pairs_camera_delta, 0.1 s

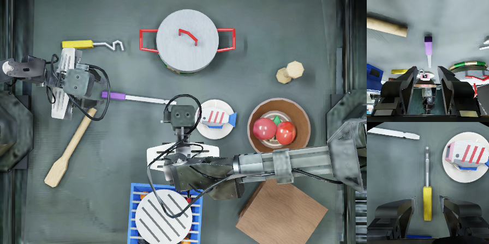R -1 67 788, 1 -14 99, 100 -1 -1, 38. L -194 -70 773, 63 13 76, 16 -99 4, 35. Camera 844, 1 -3 -100

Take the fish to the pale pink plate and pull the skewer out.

R: position x=-5 y=-2 z=-14 rotation rx=-0.2 ry=-0.9 rz=+0.1 grip=-1 | L: position x=+4 y=-6 z=-4 rotation rx=+0.6 ry=+0.7 rz=-0.7 grip=+1
